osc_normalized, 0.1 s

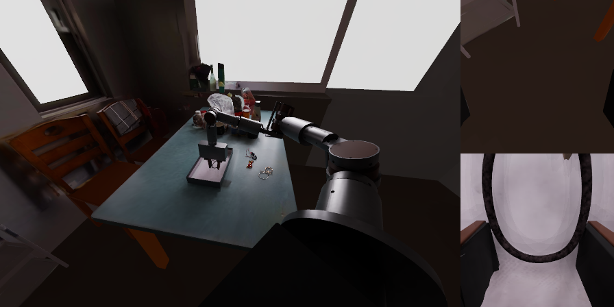R 669 -403 25, -1 0 -100, -84 -54 1, 42. L 666 462 -240, 76 1 -66, 1 -100 0, 72. Base. Head -41 36. Camera 129 -49 567, 61 -54 -58, -66 -75 0

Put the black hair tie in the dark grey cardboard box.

[0.000, 0.000, 0.000, 0.000, 0.000, 0.000, -0.67, 0.000, 0.000, 0.000, 0.000, 0.000, 0.000, -1.00, 0.000, 0.000, 0.000, 0.000, 0.000]
